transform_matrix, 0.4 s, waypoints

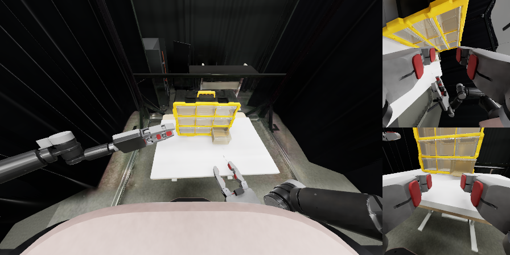R 326 -190 49, 95 29 -9, 29 -96 0, 80. L 459 99 227, 44 -90 -9, -24 -21 95, 61. Base. Camera 78 -1 681, 66 -1 -75, -1 -100 0
right matrix: 0.088 0.290 0.953 0.326 0.025 -0.957 0.289 -0.190 0.996 -0.002 -0.091 0.049; gripper: 0.080
left matrix: 0.868 -0.236 0.436 0.459 0.393 -0.206 -0.896 0.099 0.302 0.950 -0.086 0.227; gripper: 0.061
base: 0.000 0.000 0.000

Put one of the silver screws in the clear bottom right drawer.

right matrix: 0.105 0.291 0.951 0.326 0.027 -0.957 0.289 -0.190 0.994 -0.005 -0.109 0.049
left matrix: 0.867 -0.240 0.437 0.459 0.394 -0.205 -0.896 0.099 0.305 0.949 -0.083 0.227; gripper: 0.060
base: 0.014 -0.014 -0.001
